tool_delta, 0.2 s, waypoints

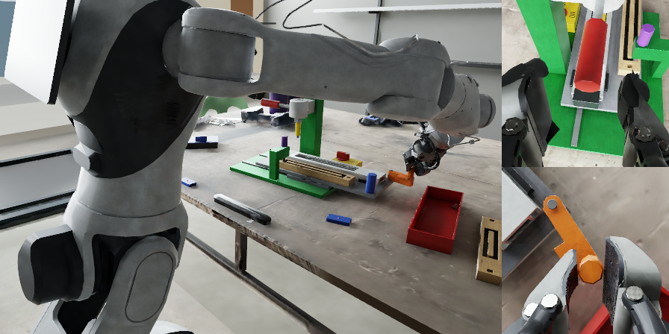R 432 359 934, -9 76 64, 99 1 12, 17. L 24 210 1220, 80 35 -48, -52 0 -86, 45. Camera 445, 0 36 93, 100 0 0

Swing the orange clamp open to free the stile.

R502507502500500499496 L500500500500500500501
